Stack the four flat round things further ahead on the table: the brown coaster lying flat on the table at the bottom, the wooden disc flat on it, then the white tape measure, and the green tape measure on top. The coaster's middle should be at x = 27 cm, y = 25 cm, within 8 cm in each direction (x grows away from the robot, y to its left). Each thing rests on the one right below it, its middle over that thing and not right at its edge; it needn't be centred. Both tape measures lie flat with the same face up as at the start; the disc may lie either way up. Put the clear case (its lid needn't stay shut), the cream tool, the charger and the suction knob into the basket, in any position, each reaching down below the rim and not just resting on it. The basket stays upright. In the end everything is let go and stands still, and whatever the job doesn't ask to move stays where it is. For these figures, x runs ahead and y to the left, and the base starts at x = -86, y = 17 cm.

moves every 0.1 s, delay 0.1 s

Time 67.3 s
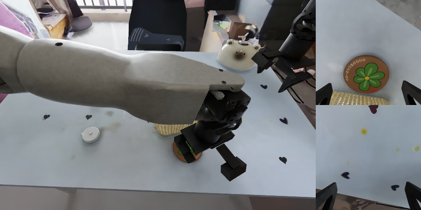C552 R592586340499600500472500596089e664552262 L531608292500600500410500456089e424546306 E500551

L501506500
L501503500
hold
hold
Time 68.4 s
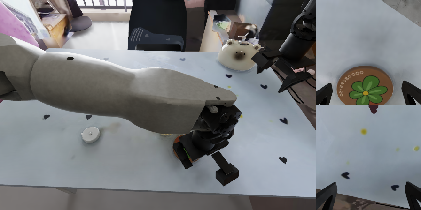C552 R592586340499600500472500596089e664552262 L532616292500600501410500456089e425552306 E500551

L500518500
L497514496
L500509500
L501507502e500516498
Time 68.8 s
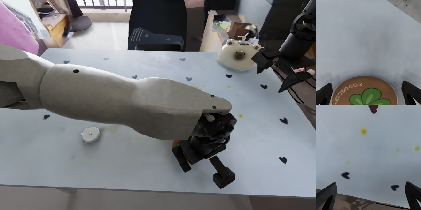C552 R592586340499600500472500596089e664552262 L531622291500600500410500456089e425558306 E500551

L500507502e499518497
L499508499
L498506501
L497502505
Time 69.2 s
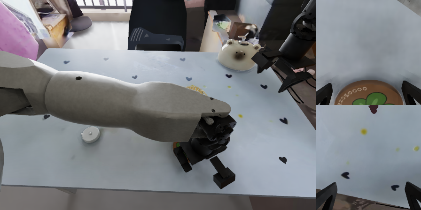C552 R592586340499600500472500596089e664552262 L532624292500600500410501456089e425562305 E500551

L496501507
L495501509e494507497
L496501507e496508497
L498502502
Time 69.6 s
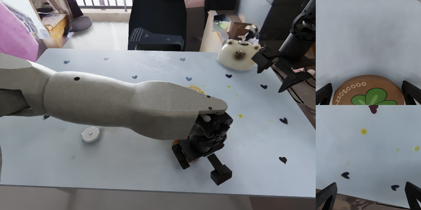C552 R592586340499600500472500596089e664552262 L531624294501600501410501456089e424563305 E500551

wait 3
L498501502
L497502503
L497502504
L497502504
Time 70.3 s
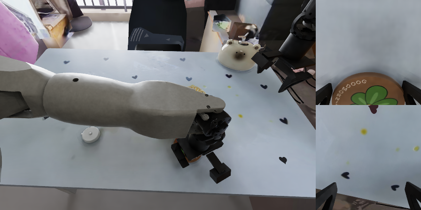C552 R592586340499600500472500596089e664552262 L531624295501600500410501456089e423564304 E500551

L498502503500499501495
L498502502500499501495
L499502502500499500492
L499502502500500500495
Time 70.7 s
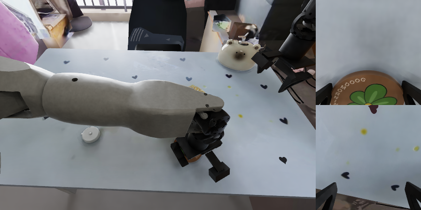C552 R592586340499600500472500596089e664552262 L530624295500600500410501456087e422564304 E500551

L499502502500500500495
L499496499500499500506
L499490496
L499478493
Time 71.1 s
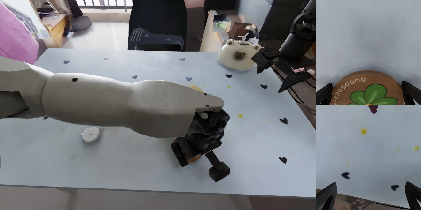C552 R592586340499600500472500596089e664552262 L530623295500600500411500455087e422563304 E500551

L499468490
L500461495
L500462499
L499464501e500465503
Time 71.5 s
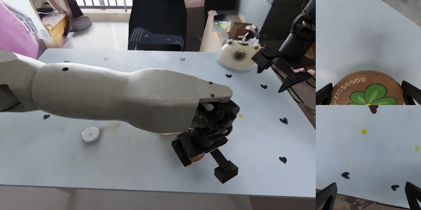C552 R592586340499600500472500596089e664552262 L530610292500600499411500455087e423556305 E500551

L499464501e500459502
L499460503
L500461503
L500477501e500474499
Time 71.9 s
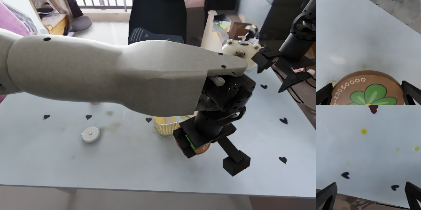C552 R592586340499600500472500596089e664552262 L530595292501600500411500455087e423545305 E500551

L499493501e500483499
L498499501
hold
hold
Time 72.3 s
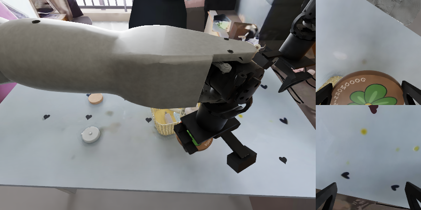C552 R592586340499600500472500596089e664552262 L530594292500600500411500455087e421540305 E500551

hold
L492500513
L483500526
L478500533e476491488
L484500525e483488491
L484498523
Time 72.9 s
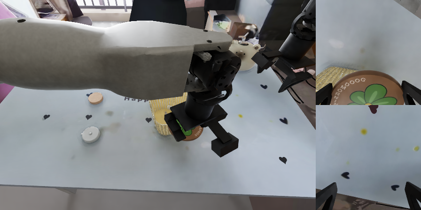C552 R592586340499600500472500596089e664552262 L522596302499600499411499454087e415539302 E500551

L484495527
L480498531
L484499525
L484500524
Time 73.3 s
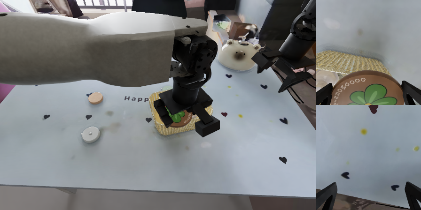C552 R592586340499600500472500596089e664552262 L517594312501600500411501454087e409538298 E500551

L482500527
L479500531
L483500524
L484500523
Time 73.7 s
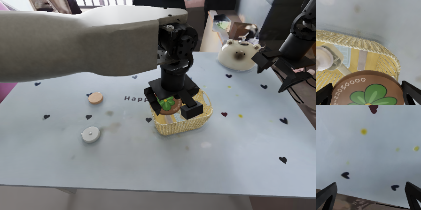C552 R592586340499600500472500596089e664552262 L510594322501600500411501454087e405539296 E500551

L482500527
L479501531
L484500523
L483501522
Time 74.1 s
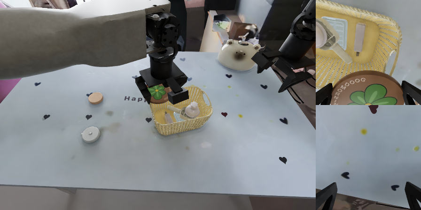C552 R592586340499600500472500596089e664552262 L503593332501600501411501454087e402539294 E500551

L482501526
L479502531
L484502523
L484502522e498508499
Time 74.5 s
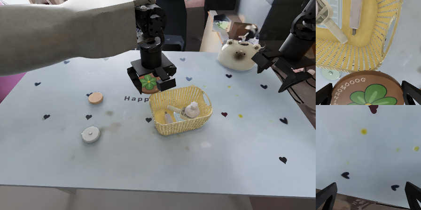C552 R592586340499600500472500596089e664552262 L497593342501600501411501455087e400540292 E500551

L482501526e499509500
L479503530
L485502522
L485501522
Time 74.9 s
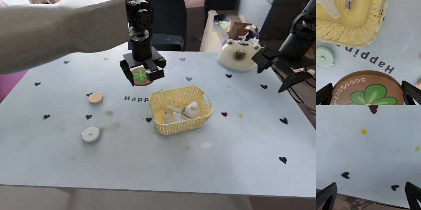C552 R592586340499600500472500596089e664552262 L490594352500600500411500455087e400542292 E500551

L482501527
L479502531
L485501521
L486505520
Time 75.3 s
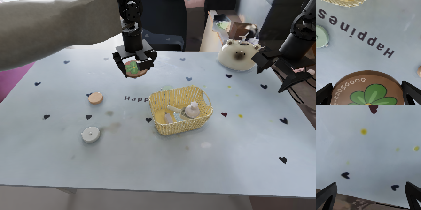C552 R592586340499600500472500596089e664552262 L482594362500600501411501454087e400543292 E500551

L484509525
L481511530
L487508520
L493518512
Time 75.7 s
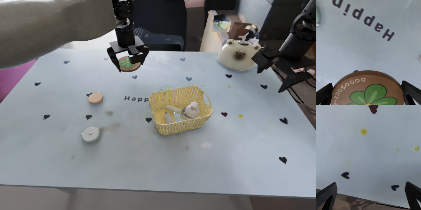C552 R592586340499600500472500596089e664552262 L475597372500600500411500454087e401545293 E500551

L495529511
L495537511e506525504
L494528506e504522502
L499531500
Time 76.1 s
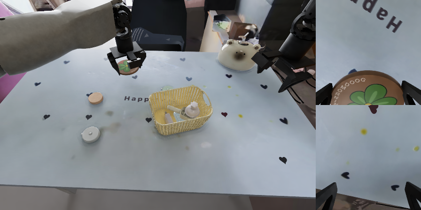C552 R592586340499600500472500596089e664552262 L473608376500600501411500454087e402550294 E500551

L500532500
L501535501
L501527499
L501520498e503518500
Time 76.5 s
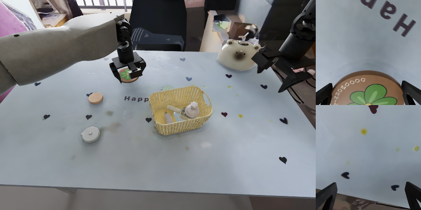C552 R592586340499600500472500596089e664552262 L473619376500600500411500454087e402556293 E500551

L501515500e503518500
L501513500
L500513498
L501505499499500501514
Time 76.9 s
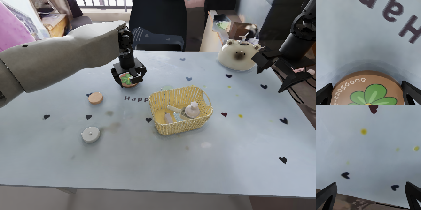C552 R592586340499600500472500596089e664552262 L473623375500600500411500454087e403561293 E500551

L502502500
L502500501
hold
hold
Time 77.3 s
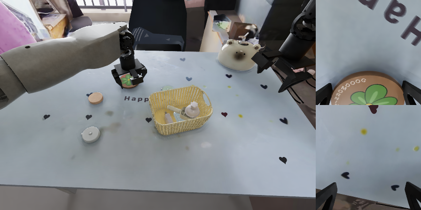C552 R592586340499600500472500596089e664552262 L473624376499600500411499454089e403561294 E500551

hold
L503499496
L505498492
L503493494
L502488497
L499468499
L499447501
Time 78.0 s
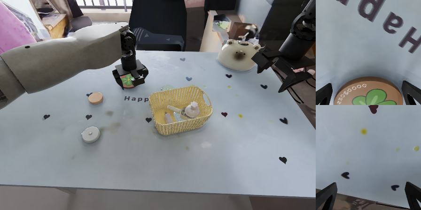C552 R592586340499600500472500596089e664552262 L474621373498600498411497455089e403559294 E500551

L501458504
L501480504503500499500
hold
L498509496
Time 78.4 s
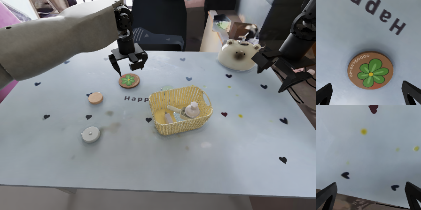C552 R592586340499600500472500596089e664552262 L475607374500600501411500455089e402554294 E500551

L499505498
hold
hold
hold
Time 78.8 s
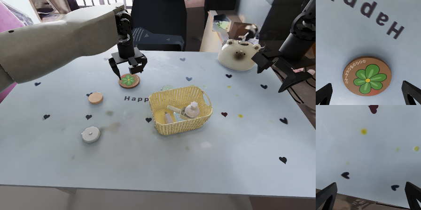C552 R592586340499600500472500596089e664552262 L475609374499600500411499455089e401555292 E500551

L487499493500497500500
L474498486500494500500
L467497484500493500500
L465497484500492500500
L466497483500492500500
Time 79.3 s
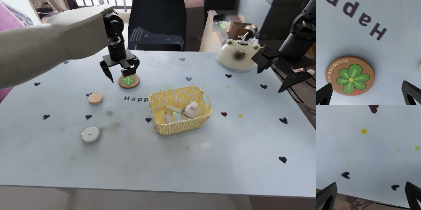C552 R592586340499600500472500596089e664552262 L464609368499600500415499447089e394555286 E500551

L470497484500493500500
L468497484500493499500
L467496483500492499500
L469496483500492500500
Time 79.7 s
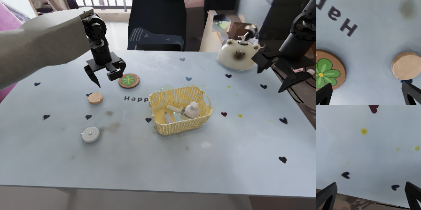C552 R592586340499600500472500596089e664552262 L452608361500600500421500439089e385554277 E500551

L472497486500493500500
L477497488500495500500
L482497490500496500500
L486497492500497500500
